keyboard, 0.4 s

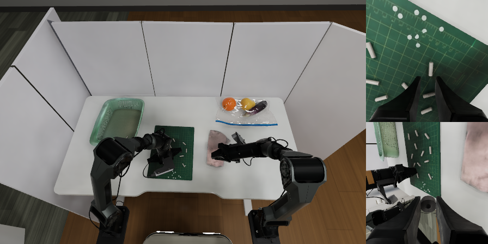R 127 873 384, -79 60 11, 59 80 -10, 21. L -103 967 394, 0 100 -1, -93 -1 -36, 19. Camera 993, -2 84 54, 100 2 0

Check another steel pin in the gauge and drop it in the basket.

R> x21 L> a1 f1 s2
